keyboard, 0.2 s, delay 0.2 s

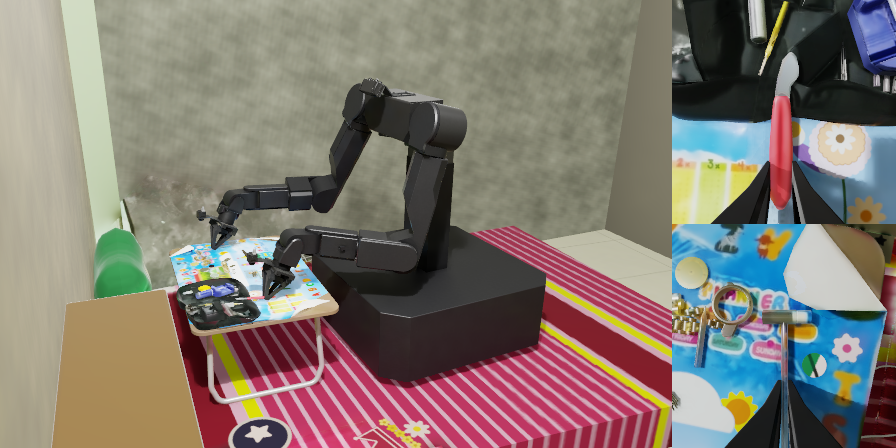R -411 780 1916, -40 88 -24, -52 0 85, 5. L -195 782 1555, -43 88 -19, -40 1 92, 15. Base. Camera 796, 0 34 94, 100 0 0

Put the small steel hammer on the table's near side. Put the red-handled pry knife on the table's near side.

R> d33 r15 s6 e2 j1 x5 L> d10 r28 k1 j1 x15
